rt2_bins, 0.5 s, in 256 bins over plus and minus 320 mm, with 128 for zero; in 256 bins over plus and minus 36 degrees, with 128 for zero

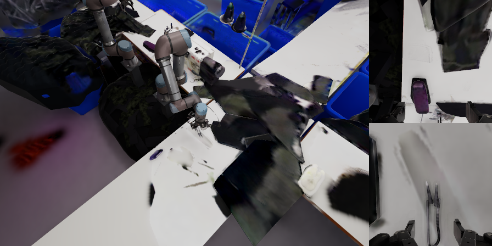R -15 -735 54, 0 0 -100, -91 40 0, 60. L 301 610 257, 10 -57 -82, 98 17 -1, 87. Camera -502 -1123 1360, 30 34 -89, 74 -67 -1

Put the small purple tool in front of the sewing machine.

0 117 126 129 128 128 112 80 128 128 128 128 128 128 0
